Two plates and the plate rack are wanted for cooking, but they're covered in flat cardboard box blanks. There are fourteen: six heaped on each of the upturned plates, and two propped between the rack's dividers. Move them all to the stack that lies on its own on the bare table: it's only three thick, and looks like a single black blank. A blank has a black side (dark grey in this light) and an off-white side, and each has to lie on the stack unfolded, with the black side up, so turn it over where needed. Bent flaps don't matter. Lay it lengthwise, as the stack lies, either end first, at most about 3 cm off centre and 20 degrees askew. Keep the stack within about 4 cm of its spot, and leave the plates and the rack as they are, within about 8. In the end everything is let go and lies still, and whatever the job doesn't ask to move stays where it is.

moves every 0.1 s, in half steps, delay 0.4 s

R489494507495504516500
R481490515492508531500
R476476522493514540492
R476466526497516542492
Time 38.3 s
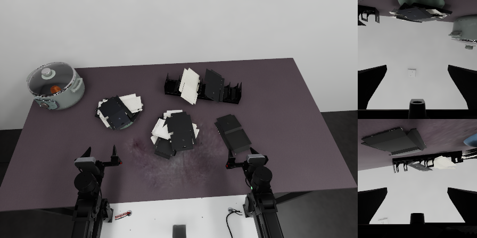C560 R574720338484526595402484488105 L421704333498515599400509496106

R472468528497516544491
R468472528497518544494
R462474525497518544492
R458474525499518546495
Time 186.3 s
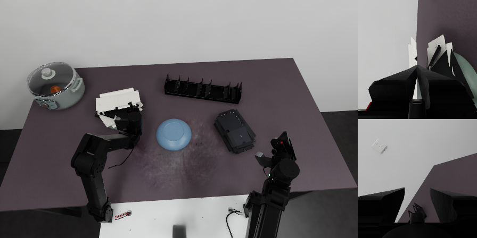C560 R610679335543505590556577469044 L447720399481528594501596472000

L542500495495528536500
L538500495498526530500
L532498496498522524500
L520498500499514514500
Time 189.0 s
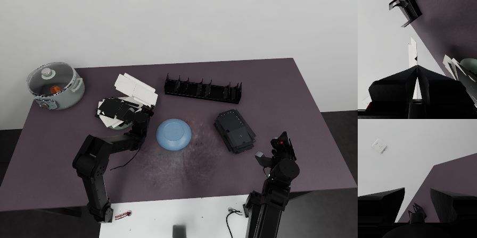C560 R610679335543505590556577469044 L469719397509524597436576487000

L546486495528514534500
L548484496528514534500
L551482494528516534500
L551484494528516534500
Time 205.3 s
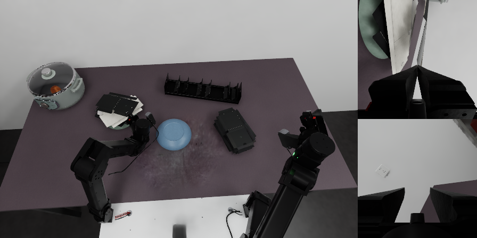C560 R621642336557505582551576460044 L442720385456526586476404516000

L568484477502510500500
L568486477502512500500
L568490479502512500500
L570490479502510500500
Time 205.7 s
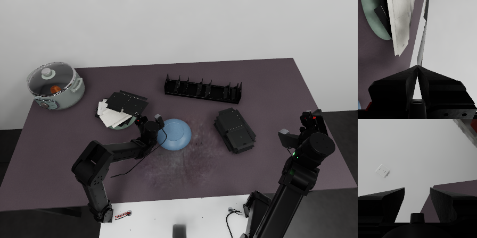C560 R621642336557505582551576460044 L456716381464525590478404518000

L570492477500510500500
L570494477500512500500
L570494477502512500500
L570494479502512500500
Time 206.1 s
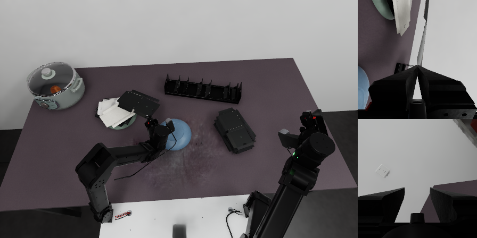C560 R621642336557505582551576460044 L470713377472523593480404518000

L570494479502512500500
L570494479500510500500
L570496477500510502500
L570496477502512500500
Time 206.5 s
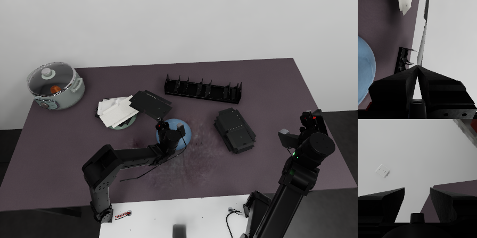C560 R621642336557505582551576460044 L485712373481523595482404519000

L568496477502512500500
L570494479502512500500
L572494479502512500500
L572498477500512502500
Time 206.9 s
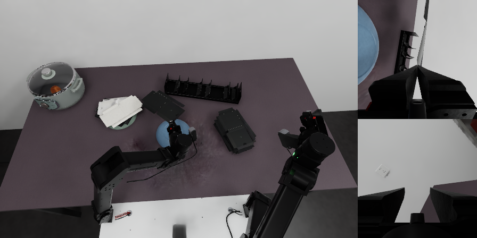C560 R621642336557505582551576460044 L499711368489522597484403520000

L570498477500512502500
L570498477502512502500
L572500479502512502500
L572500479502512502500
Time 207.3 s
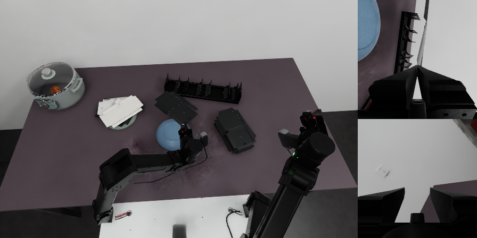C560 R621642336557505582551576460044 L514710364498521598486403521000

L572498479500512502500
L572500477500512502500
L574502477500514502500
L574504477500514502500
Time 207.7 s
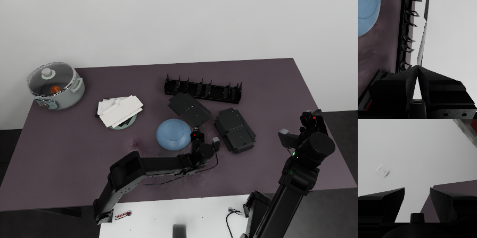C560 R621642336557505582551576460044 L528710360506520598488403520000

L574504477500514502500
L576504478500516502500
L576506478502516504500
L576508478502514504500
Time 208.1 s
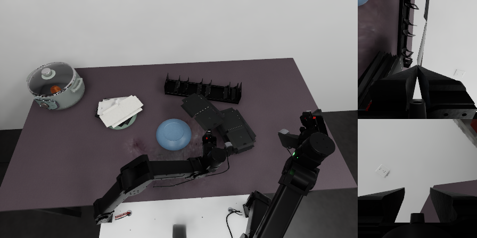C560 R621642336557505582551576460044 L542709356513519597490403521000

L574512477500514502500
L574516475500516502500
L574518477500516504500
L568530477500514504500
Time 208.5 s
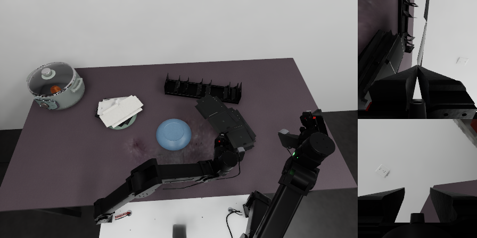C560 R621642336557505582551576460044 L556709351522518596492402520000

L554540480500510504500
L541542483500508502500
L529532490500506502500
L516526495
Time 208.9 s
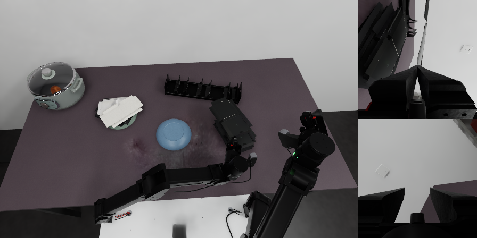C560 R621642336557505582551576460044 L570711347530518594494402521000

L508526497
L504528498
L504524498
L502522498
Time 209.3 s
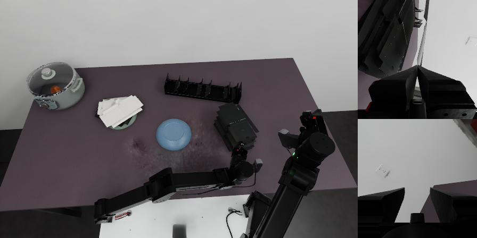C560 R621642336557505582551576460044 L576718345533519592497402521000

L502524496
L502524496
L502526496
L502520498
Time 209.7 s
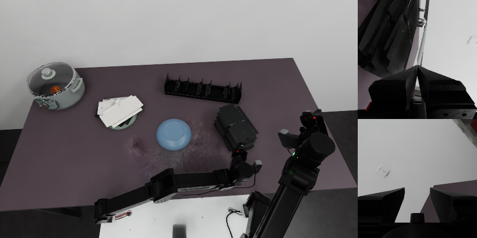C560 R621642336557505582551576460044 L576721344533518592496402521000

L502514500
L502510500
L502508500
L502506500
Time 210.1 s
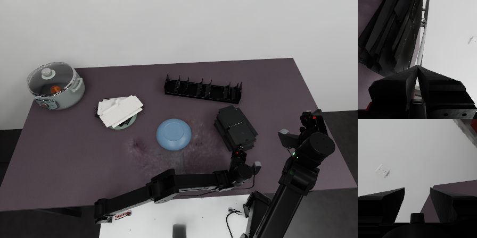C560 R621642336557505582551576460044 L576724344533519592497402521000

L502506500
L500504500
hold
hold
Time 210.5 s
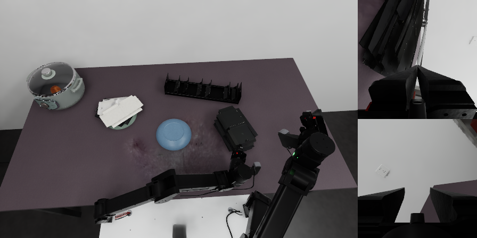C560 R621642336557505582551576460044 L576724344533519592497402521000

hold
hold
hold
hold
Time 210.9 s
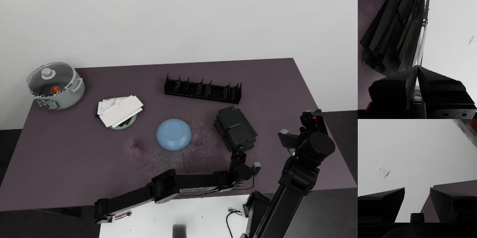C560 R621642336557505582551576460044 L576725344534519592496402521000

hold
hold
hold
L500498500486500495540
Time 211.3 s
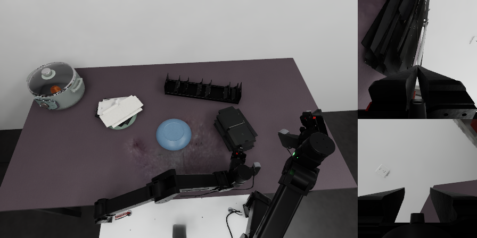C560 R621642336557505582551576460044 L576725344534519592497402521000

L500498500471500488540
L507496484467500487533
L512494469471500488514
L508504471480500495500
L504482468486500497500
L500456470488500499500
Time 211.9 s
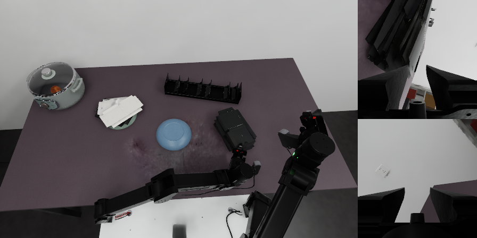C560 R621642336557505582551576460044 L577724343535528589492406533040

L498464480492498499500
L497482488
L496502498
L496508500
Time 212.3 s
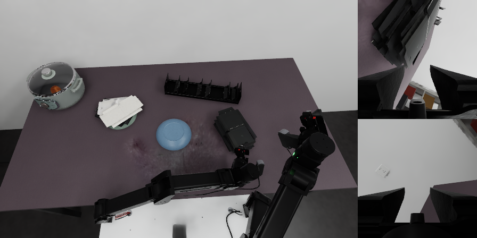C560 R621642336557505582551576460044 L578720338536536586489410542044

L498504500
L498504500
hold
hold
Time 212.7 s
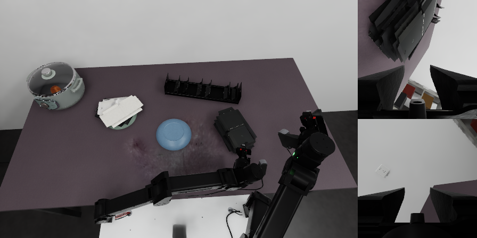C560 R621642336557505582551576460044 L578717337536537586488411544044

hold
hold
hold
hold
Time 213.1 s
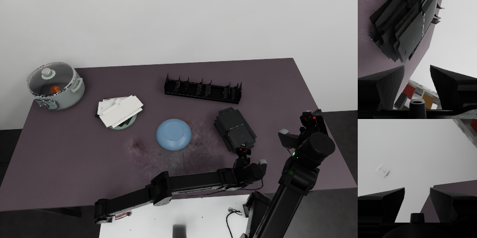C560 R621642336557505582551576460044 L578717337536538586488411544044

L479488518500498500506
L457478535500494502506
L446464548502492500500
L465468537502494496500
L466476530502494498506
L454482529500494502506
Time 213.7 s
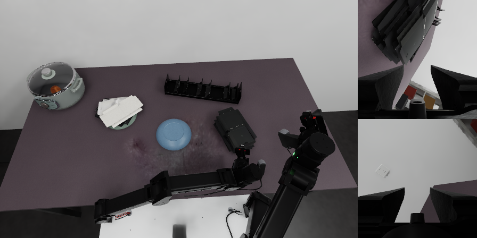C560 R621642336557505582551576460044 L574718338533539586490411544049

L441474540500492502500
L459474533
L460482531502494500500
L450492528502494502500
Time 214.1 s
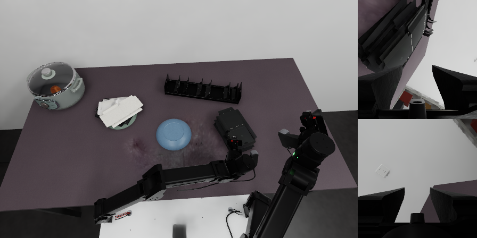C560 R621642336557505582551576460044 L566713345529538588488411543054

L437490537502492502500
L458486531502494498500
L458488529502494500505
L450496528500494502505
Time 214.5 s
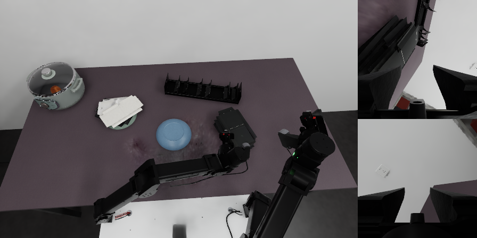C560 R621642336557505582551576460044 L556711351524539589487410542054

L437496535500492502500
L456492531500494500500
L458494525500494500500
L450500522500494500500
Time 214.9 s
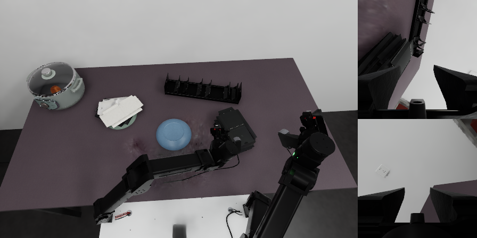C560 R621642336557505582551576460044 L547710357519538590485410541058

L435502531500492502500
L456498527
L456498523502496500500
L448502520502494500500
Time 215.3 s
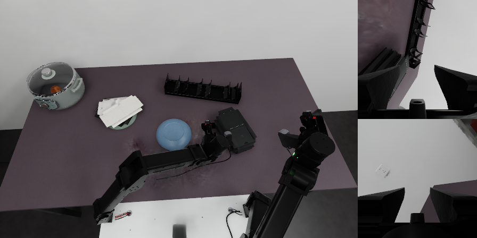C560 R621642336557505582551576460044 L537710363513539591484410540058

L434502527500492500500
L454498523500494500500
L456498519502494500500
L446504518500494502500
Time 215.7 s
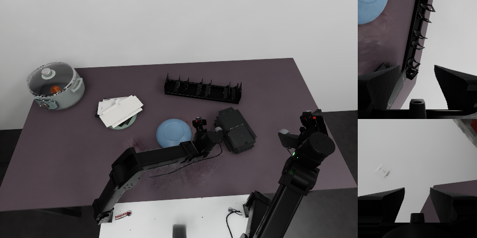C560 R621642336557505582551576460044 L526711368507539592483410539058

L432504525500490502500
L452498520502494500500
L457500517502494500500
L446504518500492502500
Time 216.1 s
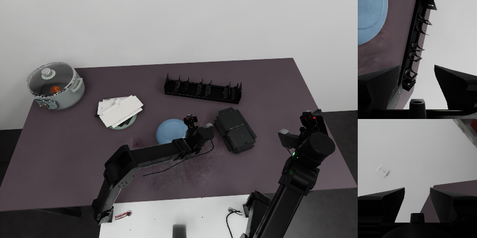C560 R621642336557505582551576460044 L516712372501539592482409538058

L428504525500490502500
L450500518500494500500
L457500517500494500500
L448504518500492502500
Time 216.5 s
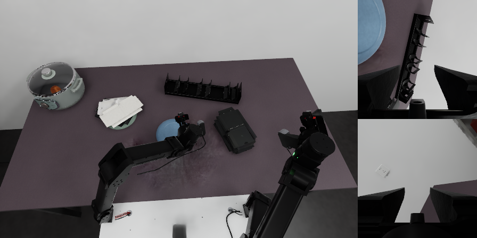C560 R621642336557505582551576460044 L505714376494539592480409537058

L430508523500488502500
L453502516502492502500
L457500515502494502500
L445502518500492502500
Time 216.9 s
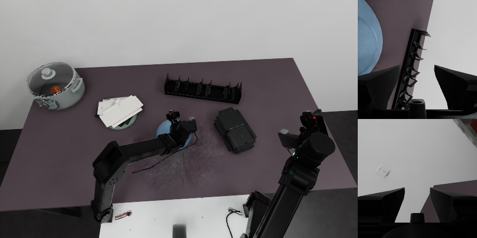C560 R621642336557505582551576460044 L494715380488539591479409536058

L426506525500488502500
L453502516500492500500
L459506515500494500500
L449512516500492502500
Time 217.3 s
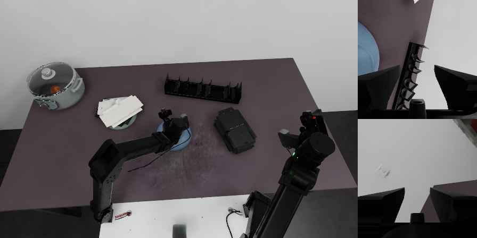C560 R621642336557505582551576460044 L483717384480539590479409535058

L428516523500488504500
L453508515500492502500
L461516513500494502500
L455528515500492502500
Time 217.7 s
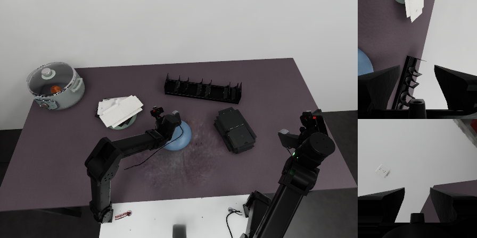C560 R621642336557505582551576460044 L473719388473539588477409533058

L442536520498488502500
L459522515500492502500
L473518510500496500500
L477520508502498500500
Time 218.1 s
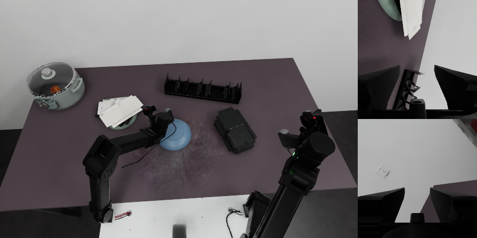C560 R621642336557505582551576460044 L463723391466539586476408532058

L475524508500496502500
L477518508
L484512505
L488508505500500500500
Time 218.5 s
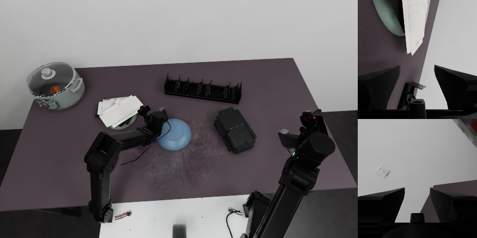C560 R621642336557505582551576460044 L455728393461539583475408531058

L492510503500500500500
L492510503
L490506505500498500500
L490508505
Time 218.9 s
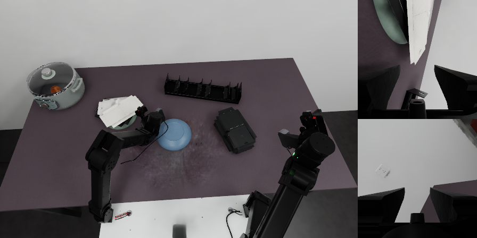C560 R621642336557505582551576460044 L451731395458539582475408531058

L494504502
hold
hold
hold
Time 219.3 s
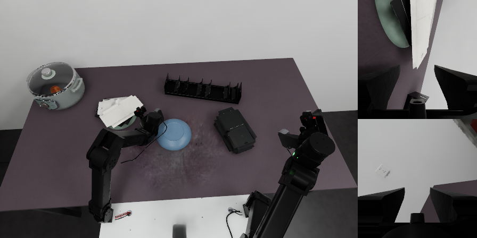C560 R621642336557505582551576460044 L450733395457539581475408531058

hold
hold
hold
hold
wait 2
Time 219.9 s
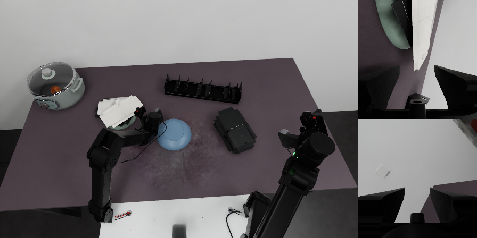C560 R621642336557505582551576460044 L449733395457539581475408531058

L489500515
L478500530
L473500542
L475502544
L488502527
L497502510
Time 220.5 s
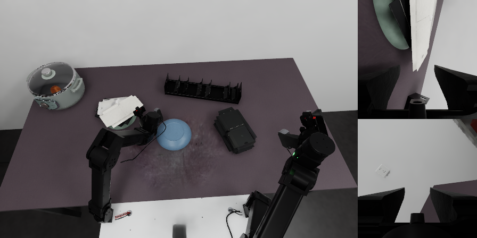C560 R621642336557505582551576460044 L447733398457539581475408531058

L506498500502502500481
L510494499504502502481
L510494497504500504469
L506492494504498504479
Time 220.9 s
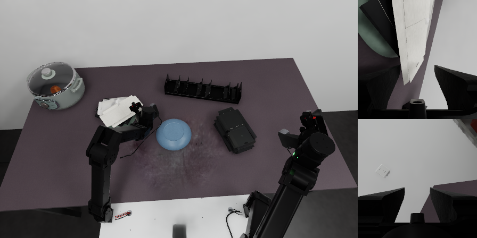C560 R621642336557505582551576460044 L443733403456539581475408531058

L505492492504498504469
L505492492506498504478
L502492496504498502491
L500496498
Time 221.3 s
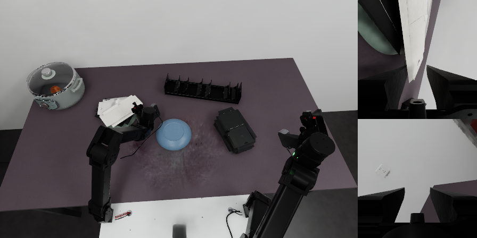C560 R621642336557505582551576460044 L445732403457537582476407529022

L500482500
L500466500
L500456500
L500456500
